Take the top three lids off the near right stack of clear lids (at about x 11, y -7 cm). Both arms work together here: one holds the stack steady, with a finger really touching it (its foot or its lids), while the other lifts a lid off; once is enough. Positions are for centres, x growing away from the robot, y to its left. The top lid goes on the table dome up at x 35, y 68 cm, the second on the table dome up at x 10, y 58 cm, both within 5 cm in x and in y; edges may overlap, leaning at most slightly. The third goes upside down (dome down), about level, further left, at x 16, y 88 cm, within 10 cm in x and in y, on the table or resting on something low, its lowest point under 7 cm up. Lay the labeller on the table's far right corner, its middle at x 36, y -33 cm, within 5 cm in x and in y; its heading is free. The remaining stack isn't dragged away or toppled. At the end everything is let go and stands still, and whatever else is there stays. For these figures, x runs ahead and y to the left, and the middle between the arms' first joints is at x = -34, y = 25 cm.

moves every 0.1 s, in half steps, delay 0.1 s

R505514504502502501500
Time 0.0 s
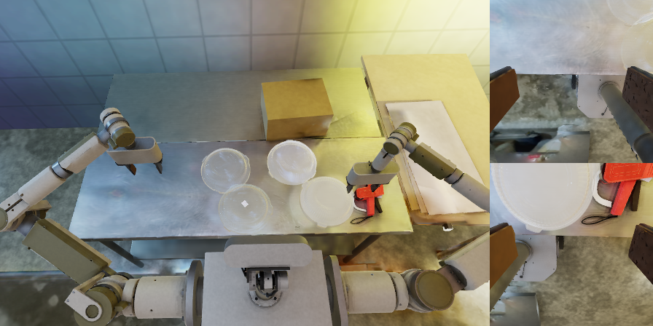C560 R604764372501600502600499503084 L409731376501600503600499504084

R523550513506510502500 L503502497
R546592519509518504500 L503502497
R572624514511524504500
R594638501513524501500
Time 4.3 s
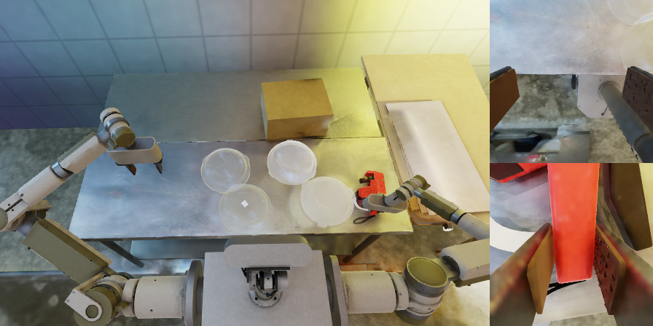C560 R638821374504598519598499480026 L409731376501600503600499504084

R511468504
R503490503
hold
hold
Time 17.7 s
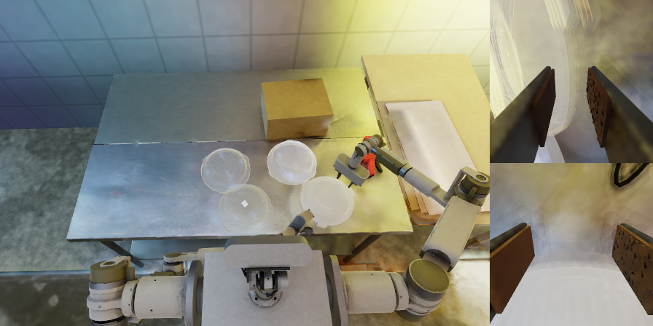C560 R611824410507600507569500428058 L565823366555564553453577456024

L503500503
L503500503
R498500499 L503500503
L503500503
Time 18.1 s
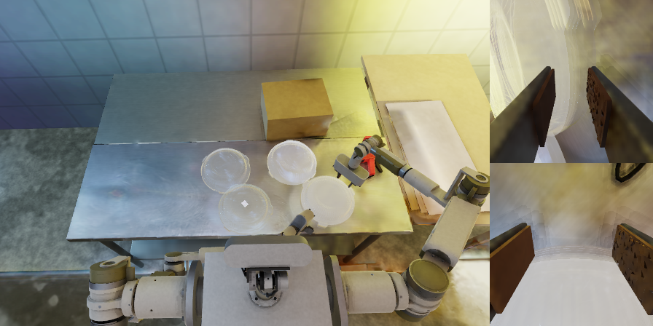C560 R611825410507600507569500428058 L566822367555564553453577456024

R499500497 L505498504
L503500503
hold
hold
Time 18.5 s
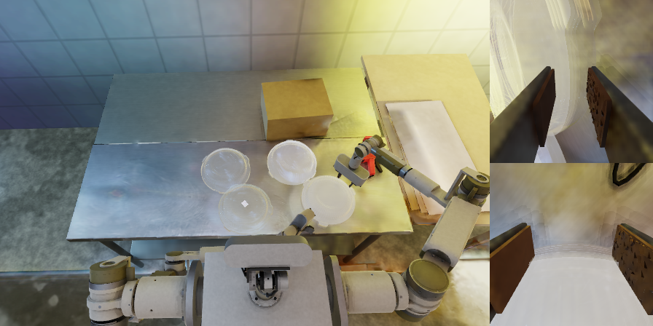C560 R612824410508599507569500428058 L566823367555564553453577456024

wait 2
L503498503
L506498507499498502500
L504494506
L504490501
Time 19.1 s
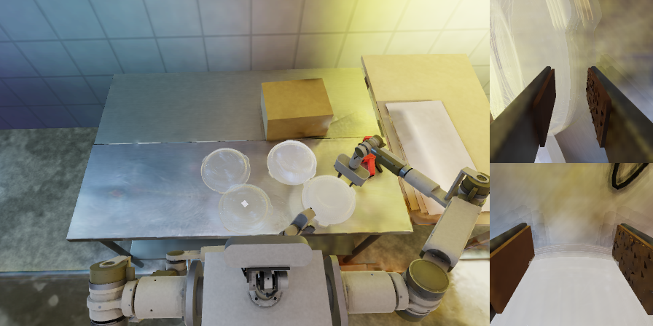C560 R612824411508599508569500428058 L567823368554565553453576455024

L501484503501500496500
L503478503
L505478504511500489500
L507478505518500481500
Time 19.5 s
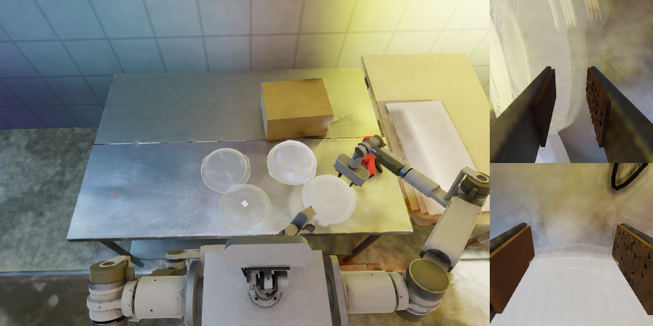C560 R613824411508599508569500428058 L568818368557560556457580458023

L503484503521500480500
L502486505522500478500
L500490504524500477500
L500492504524500477500
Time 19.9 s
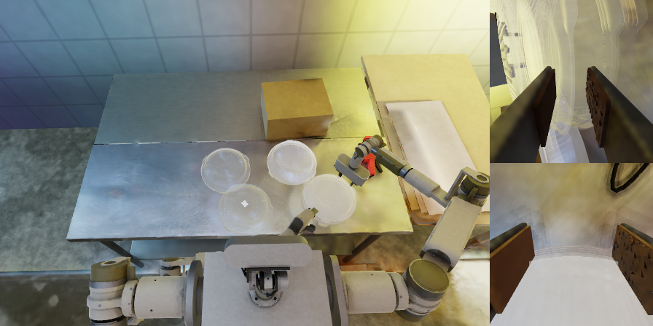C560 R613824411508599508569500428058 L569814370566539564472592472023

L493490495523500479492
L486484488520500482492
L490490492512500492481
L496498499503500499483
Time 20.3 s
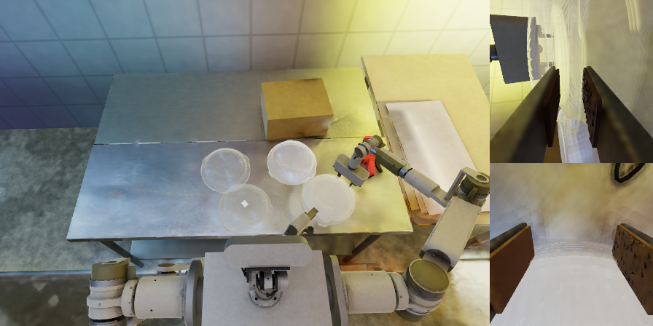C560 R611824410507599507569500428058 L568810369570522568484597485009

L498494499
L497492497
L496482494
L494474493
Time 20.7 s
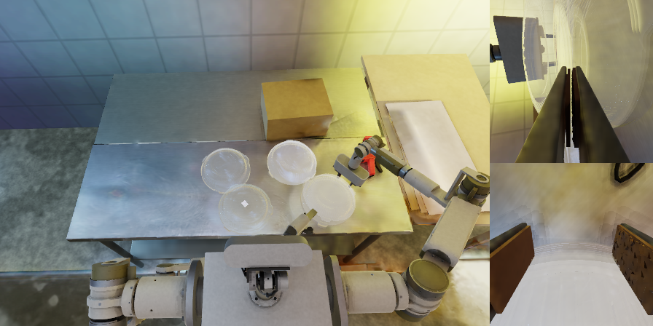C560 R611825410507599507569500428058 L568808368570522568484598485000

L488460491501500498500
L486448488
L481432482503500497500
L477418476
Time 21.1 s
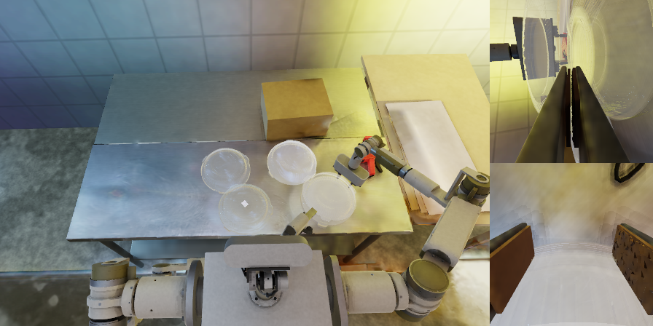C560 R611825410507599507569500428058 L565797365570520568485598486000

L457412494507514488500
L441410513508526480500
L418424534512528481500
L414424532514530480500
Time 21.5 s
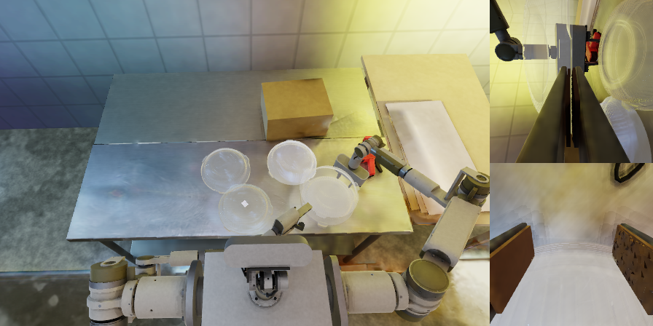C560 R611825410507599507569500428058 L554778365582507557497600492000

L413438534515526484500
L442466526510514491500
L450470523510512491500
L458472513506514491500
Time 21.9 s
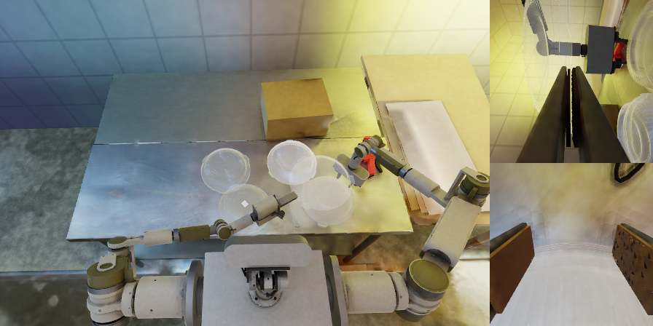C560 R611825410507599507569500428058 L541768369590493543508600498000

L476488512506506500500
L494500504
hold
hold
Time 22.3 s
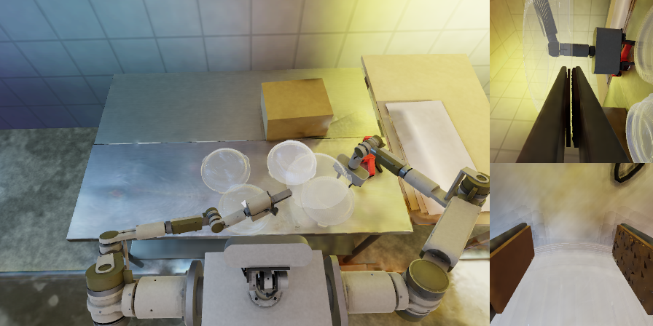C560 R611825410507599507569500428058 L537767371591493541508600501000

L493498506499498497500
L480496524498492495500
L458498546494484493500
L434502568490474492500
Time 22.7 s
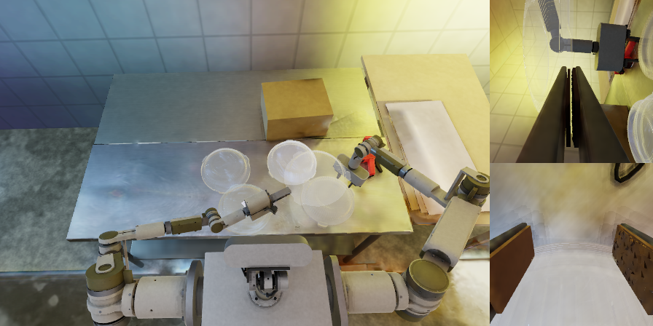C560 R611825410507599507569500428058 L534765376588490547511599499000

L406508590489466489500
L381520603487458490500
L353534614485450494500
L327550614484444496500
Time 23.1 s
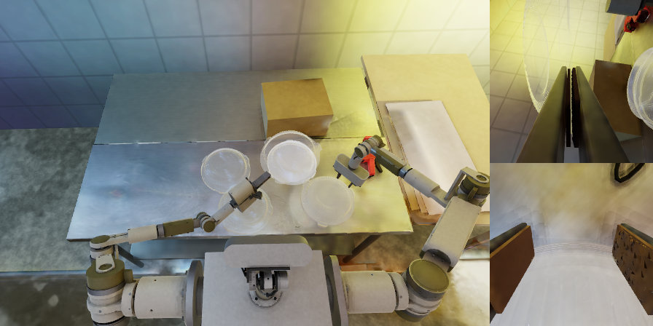C560 R611825410507599507569500428058 L509769398568490572519598496000

L304564609482440501500
L286578593480438507500
L273588573480438512500
L270592548479438515500
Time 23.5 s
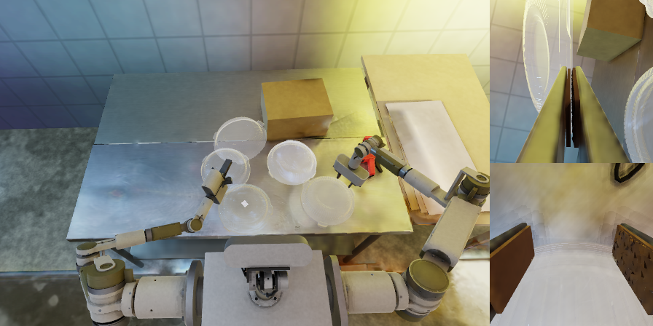C560 R611825410507599507569500428058 L464783418529503596519598492000

L275590524477442519500
L293584501477448519500
L315572484478454517500
L350558477481464516500
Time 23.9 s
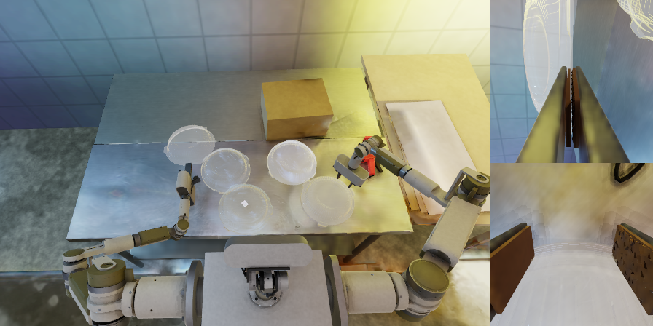C560 R611825410507599507569500428058 L419801420487520597511598482000

L390542478486474514500
L438524484493484508500
L477508493497494503500
L496502499
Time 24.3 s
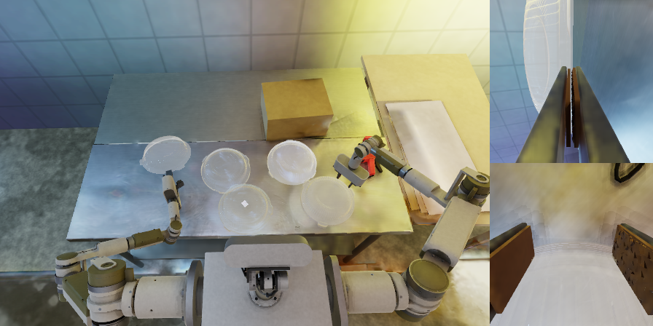C560 R611825410507599507569500428058 L404807417474525593507597476000

hold
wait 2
L500512500
L498524499
L500520500
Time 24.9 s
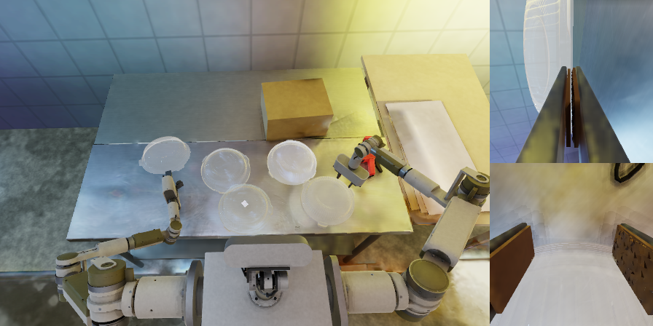C560 R611825410507599507569500428058 L403808417473525593507597476000

L500518500
L500520500
L501528498489500496524
L501530496475500492524
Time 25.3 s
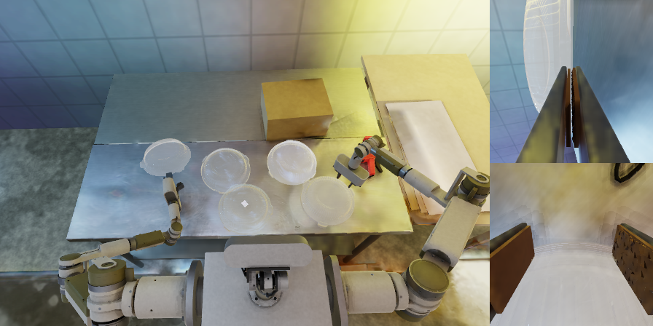C560 R611825410507599507569500428058 L404815416474529592508596472014

L501516498483500495510
L498516499481500494500
L501528498473500491500
L500516500479500494500
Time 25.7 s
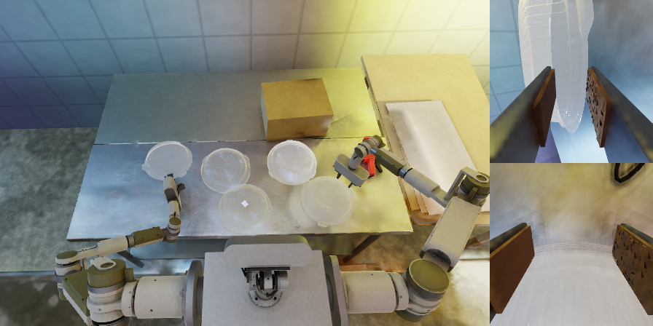C560 R611825410507599507569500428058 L404820416476546585513589455024

L504506491493500497500
L506504481
L507494473
L507482471
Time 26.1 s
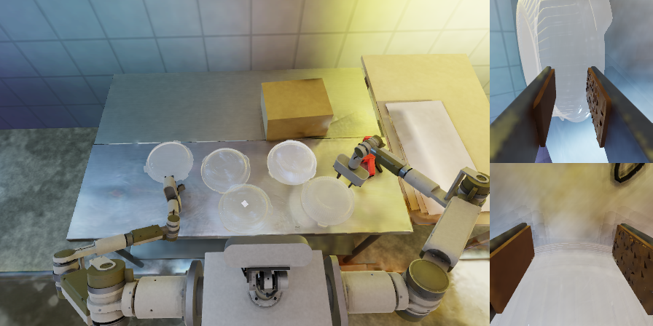C560 R611825410507599507569500428058 L405820413476549584514587453024

L508450475504500501500
L507424477507500503500
L527410481516506502500
L547402484523512503500
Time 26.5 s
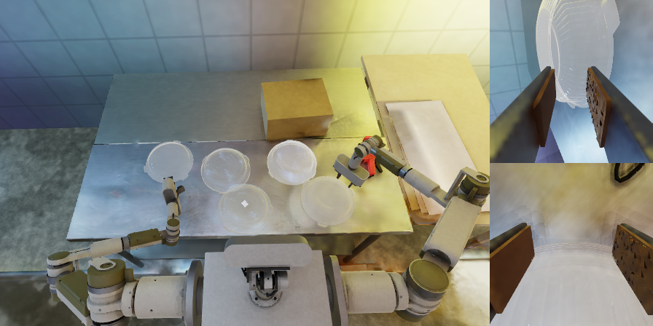C560 R611825410507599507569500428058 L408806408477543587512590458024

L566410479525514503500
L579420475526514504500
L588432473525514503500
L594438471525514503500
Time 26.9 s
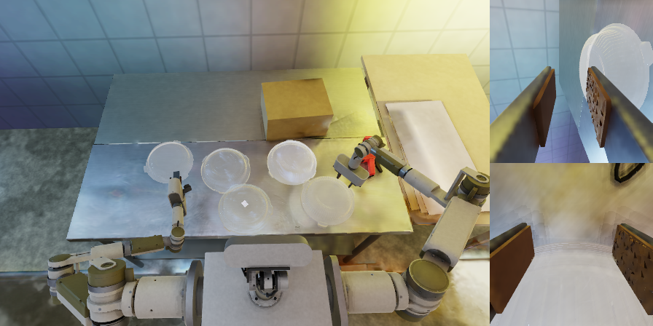C560 R611825410507599507569500428058 L421789404484527595506596473024

L595438471525514501500
L595440471525514501500
L595438471525514503500
L596438470525514503500
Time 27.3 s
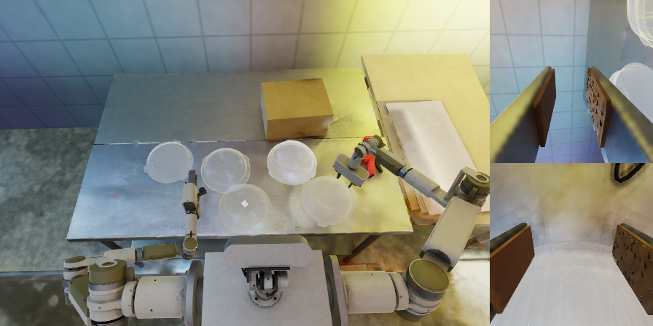C560 R611825410507599507569500428058 L443774397495506600501600494024

L594440471514508501500
L594440471
L598436470
L598436470
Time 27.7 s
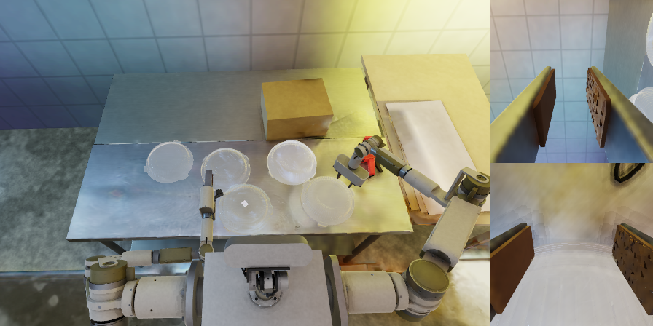C560 R611825410507599507569500428058 L463761391498499600499600501024

L597436472
L597436472
L557462482
L519488495
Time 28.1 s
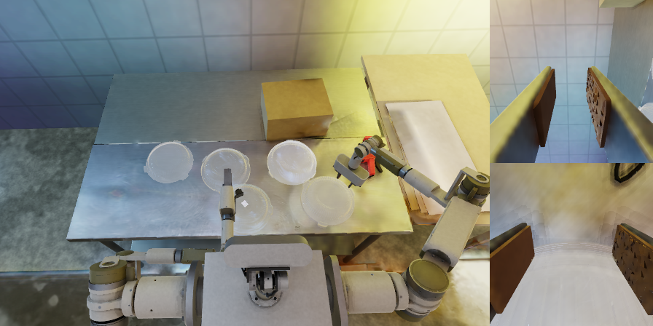C560 R611825410507599507569500428058 L479750386498499600500600501024

hold
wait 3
L512512503497502501500
L545542507488510508500
L589584510476520516500
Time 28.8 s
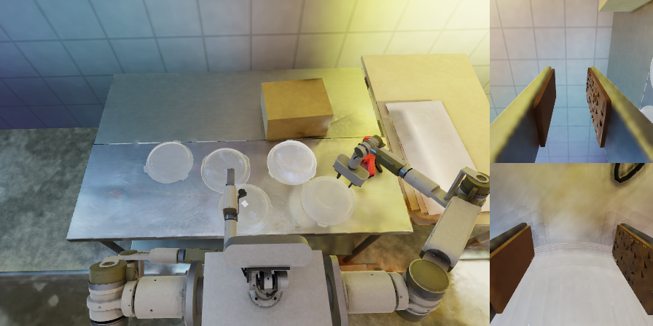C560 R611825410507599507569500428058 L484754387502503600497600497024

L625620505467530523500
L650644491462538526500
L666658474459542522500
L672660452456544519500
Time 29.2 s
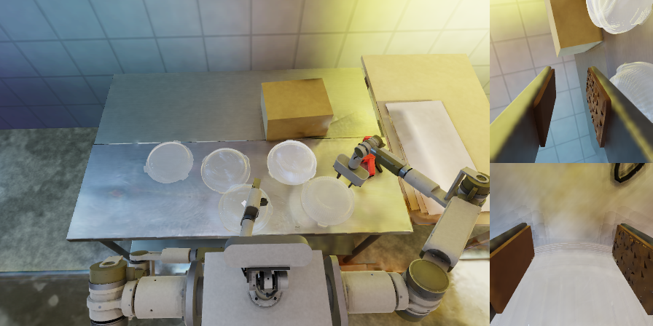C560 R611825410507599507569500428058 L510779386522528594478595477024

L669648432458546513500
L657626419460544508500
L637604417464538503500
L617574424470530499500
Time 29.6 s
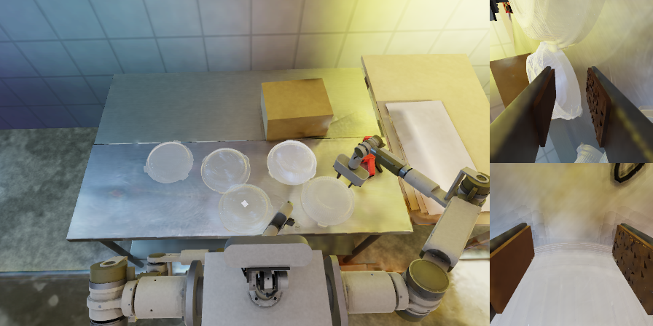C560 R611825410507599507569500428058 L548812370548559566457581459024

L585550439479522498500
L552524462488514497500
L519510486494504498500
L503502497
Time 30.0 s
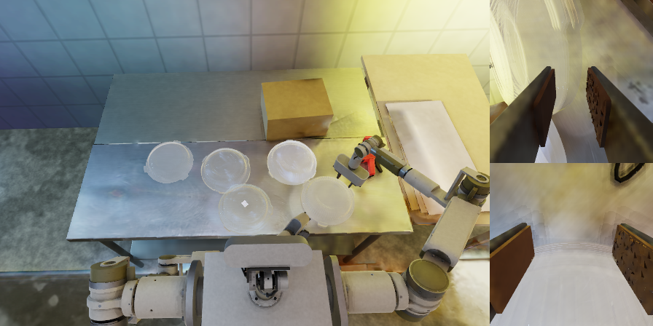C560 R611825410507599507569500428058 L560818361555564554454577456024

hold
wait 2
L508506507
L514512514
L517516516
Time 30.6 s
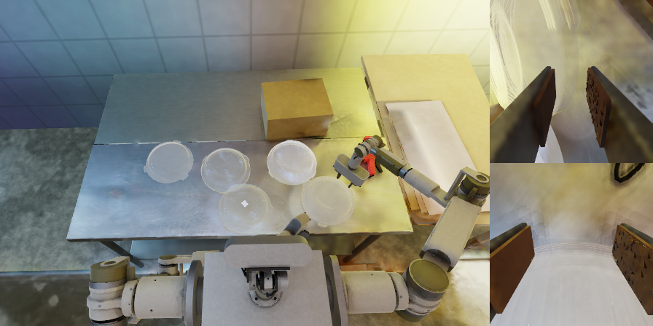C560 R611825410507599507569500428058 L561821362555564553454577455024

L514510512502502501500
L513506512
L514506514
L514504512
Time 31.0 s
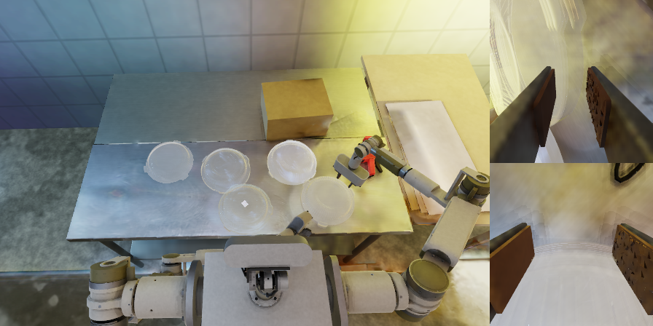C560 R611825410507599507569500428058 L564823365555564553453577456024

L513500512
L514498514
L517500516
L512494509
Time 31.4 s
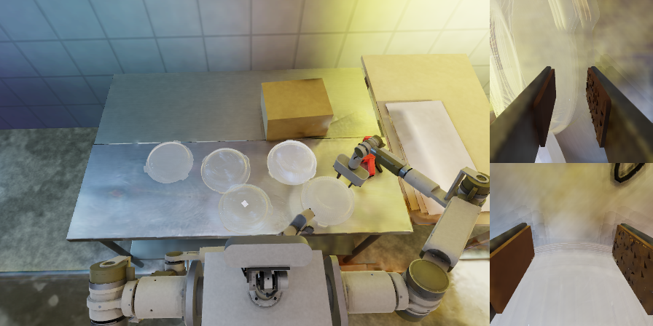C560 R612824410508599508570500428058 L567823368555564553453577456024

L503488503
L501484503501500498500
L503480503503500497500
L505478504511500489500
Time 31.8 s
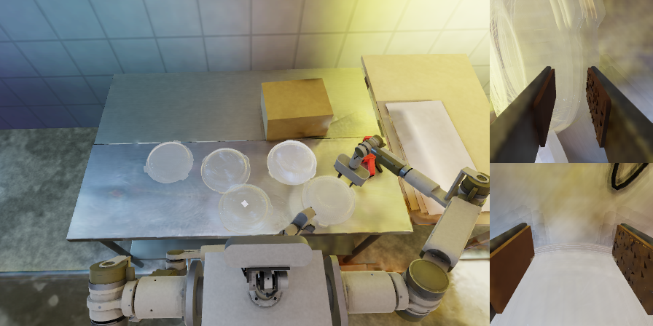C560 R612824411508599508569500428058 L567821368555564554454577456024

L507478505516500481500
L502484505521500480500
L502486505522500478500
L503490503522500477500
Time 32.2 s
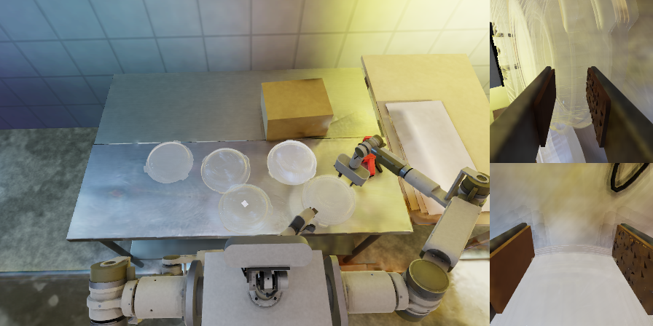C560 R613824411508599508570500428058 L569815369565545562468589468024

L501494503524500477500
L491490494523500479492
L484484487520500482492
L488490493512500492481
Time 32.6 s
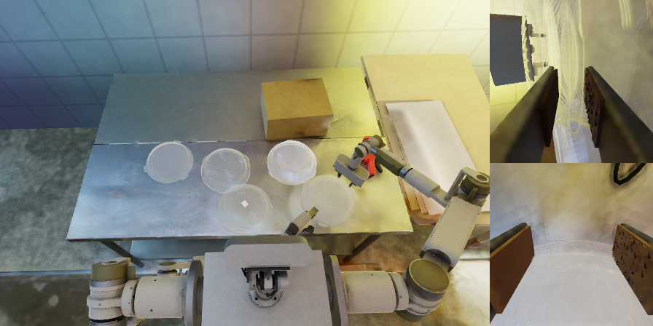C560 R611824410507599507569500428058 L569810369570523567484597484017

L494498498503500499483
L499494497
L497492497
L495484496
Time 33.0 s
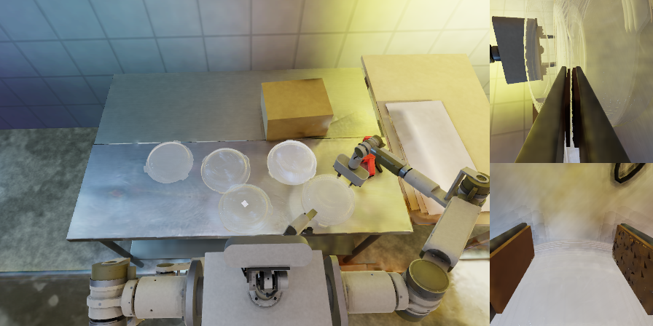C560 R611824410507599507569500428058 L568810368571521567484598485001

L493474495
L491458490
L486448486503500499500
L481432482503500497500
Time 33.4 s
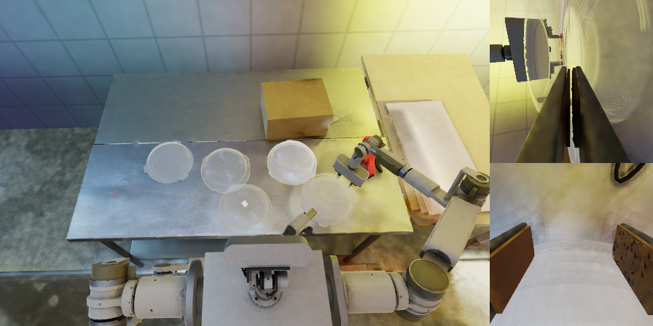C560 R611824410507599507569500428058 L566801366571521568484598486001

L475422477501500496500
L455412482509502488500
L436410494516502483500
L418422500516502483500
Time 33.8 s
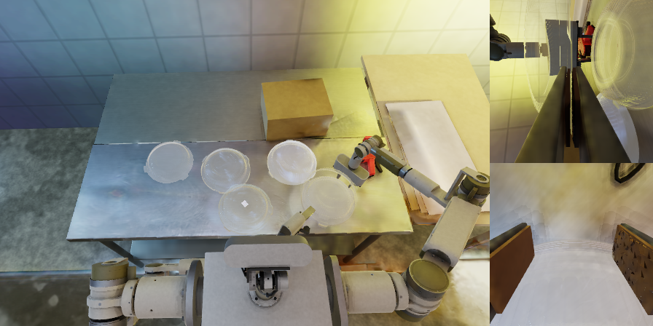C560 R611824410507599507569500428058 L557784362572511568492599492001

L413426497516504483500
L406434497517502485500
L402438497517502485500
L400440497517502483500
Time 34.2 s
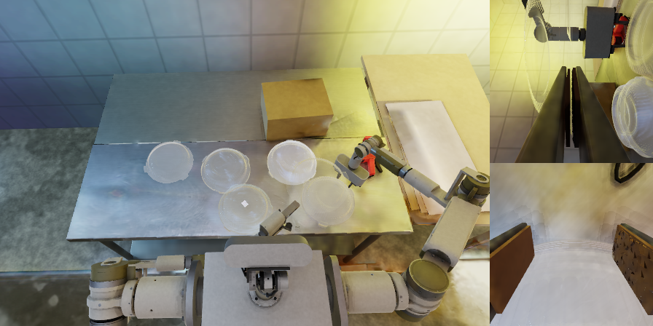C560 R611824410507599507569500428058 L541770362574495567504600502001

L399440499517502483500
L442468499509502493500
L482496501
hold
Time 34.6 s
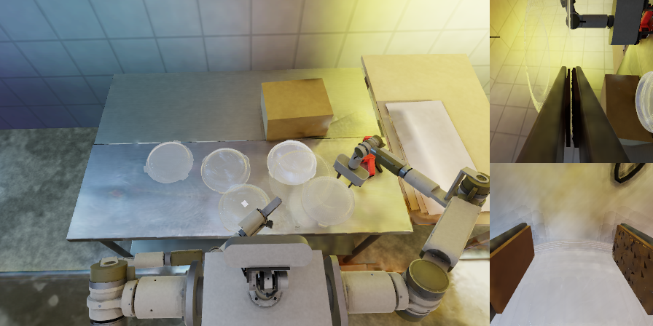C560 R611824410507599507569500428058 L526761361574483565513599511001

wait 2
L495504502
L475516507499498502500
L449534514499496504500
L423550521496494505500
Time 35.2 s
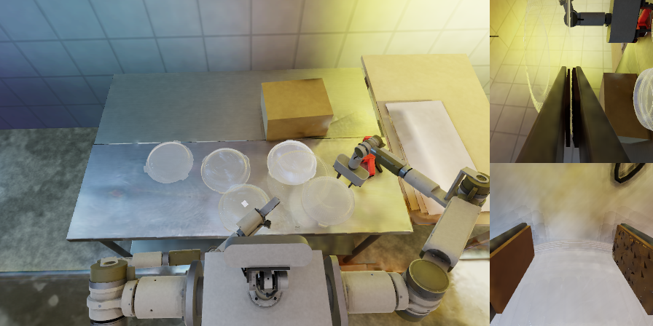C560 R611824410507599507569500428058 L522763362574484566512599511001

L397560526495492507500
L376566524494492509500
L360570522492492510500
L344568519491492512500
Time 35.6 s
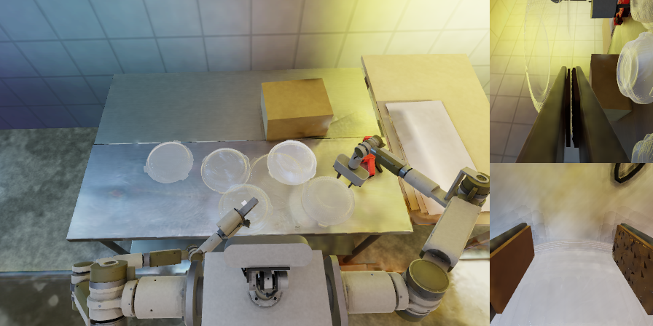C560 R611824410507599507569500428058 L496776367571491570507600506000

L331562512493492512500
L324554503493490512500
L323546496490492513500
L324534488488494514500
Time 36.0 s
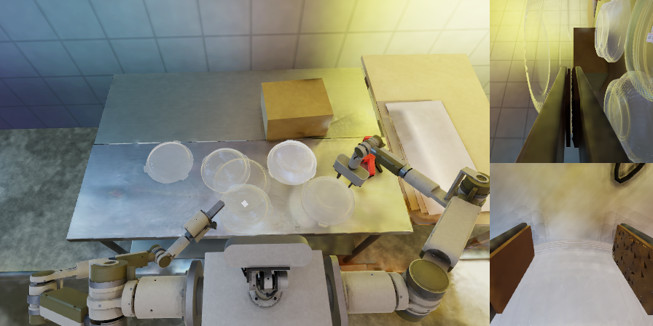C560 R611824410507599507569500428058 L466786368567499574501600500000

L329524481488492514500
L338514474488492513500
L350506470488494513500
L364500469488496513500
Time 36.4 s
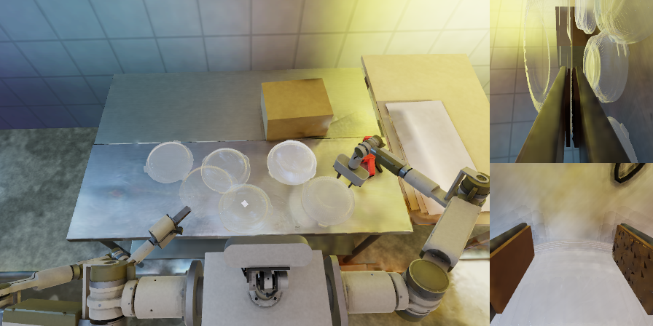C560 R611824410507599507569500428058 L428791363563513577492599489001

L382494468488496513500
L400490471489494511500
L420490474491496507500
L444492480493498506500
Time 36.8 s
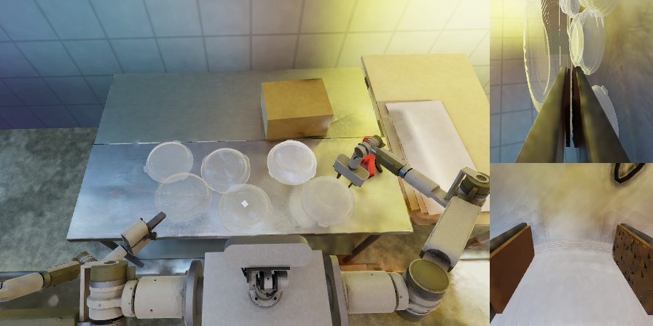C560 R611824410507599507569500428058 L407789357559524577486597481001

L468496487496498505500
L487498495
hold
hold
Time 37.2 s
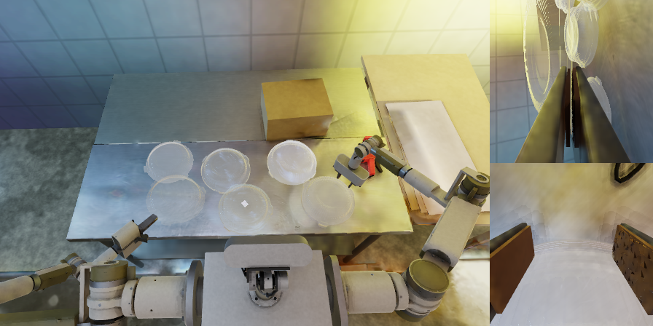C560 R611824410507599507569500428058 L403788355558526577484597479001

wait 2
L500512500
L500524500
L502530501
L502530501
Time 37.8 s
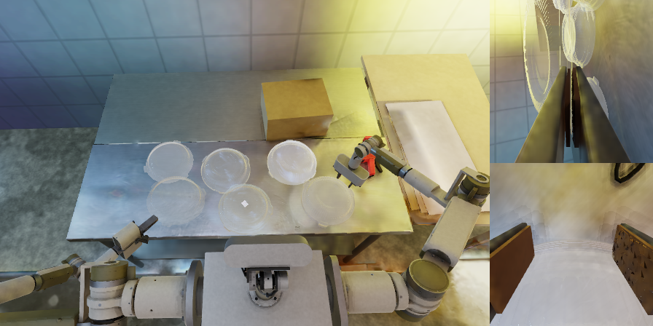C560 R611825410507599507569500428058 L403792355558526577484596479001

L500528500
L501516498
L503518499
L500524500
